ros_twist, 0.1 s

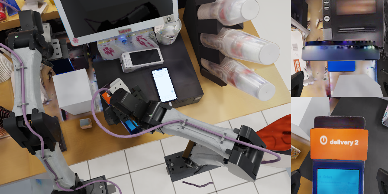R 262 -17 180, 62 28 -74, 41 -91 0, 89. L 503 185 212, 40 0 -92, -5 -100 -2, 89. Camera -26 -26 963, 33 -10 -94, -28 -96 0

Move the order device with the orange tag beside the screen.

right_twist: {linear: {x: -0.004, y: -0.003, z: -0.018}, angular: {x: 0.00, y: 0.03, z: -0.01}}
right_gripper: {position: 0.089}
left_twist: {linear: {x: -0.031, y: 0.003, z: -0.032}, angular: {x: 0.04, y: 0.16, z: 0.01}}
left_gripper: {position: 0.089}
